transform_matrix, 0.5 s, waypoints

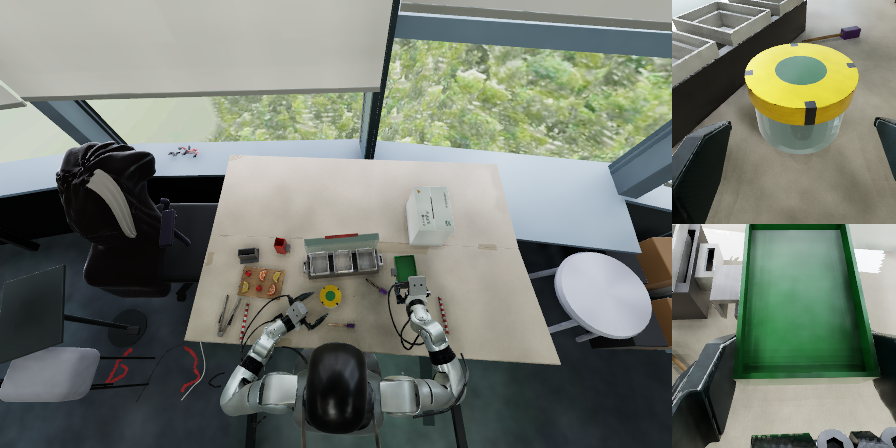R 316 -222 73, 82 7 -57, 9 -100 1, 68. L 238 73 48, 57 -78 -25, -80 -60 1, 81. Camera 62 0 1050, 43 2 -90, 3 -100 -1
right matrix: 0.566 0.094 0.819 0.316 0.061 -0.996 0.072 -0.222 0.822 0.009 -0.570 0.073; gripper: 0.068
left matrix: 0.155 -0.803 0.575 0.238 -0.193 -0.595 -0.780 0.073 0.969 0.010 -0.248 0.048; gripper: 0.081

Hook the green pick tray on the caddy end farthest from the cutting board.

right matrix: 0.579 0.103 0.808 0.356 0.058 -0.995 0.085 -0.200 0.813 -0.002 -0.582 0.072; gripper: 0.057
left matrix: 0.157 -0.803 0.575 0.238 -0.190 -0.596 -0.780 0.073 0.969 0.013 -0.246 0.049
